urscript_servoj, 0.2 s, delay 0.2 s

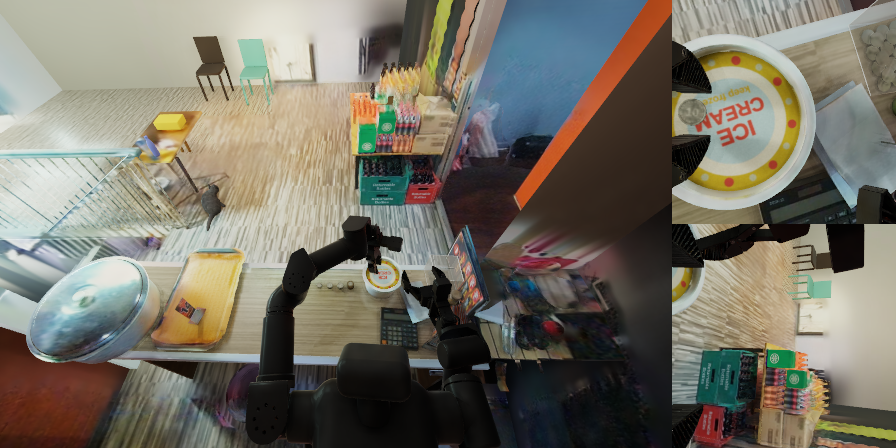R joints 2 -8 -11 -159 -21 77 0, 478 -222 219, 96 14 -25, 15 -99 1, 105. L joints -102 3 -103 -60 35 32 -72, 532 -78 136, -9 -25 -97, -94 34 0, 35. Camera -42 60 1149, 62 3 -78, 1 -100 -3
servoj([0.0289, -0.1474, -0.1919, -2.7771, -0.3651, 1.3405, -0.0009]) # right
rq_move(0) # right
servoj([-1.7857, 0.0587, -1.7998, -1.0553, 0.6055, 0.5509, -1.2525]) # left
rq_move(169) # left

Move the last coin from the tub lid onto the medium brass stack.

servoj([-1.7557, 0.0426, -1.8084, -1.0278, 0.5958, 0.5357, -1.2376]) # left
rq_move(165) # left
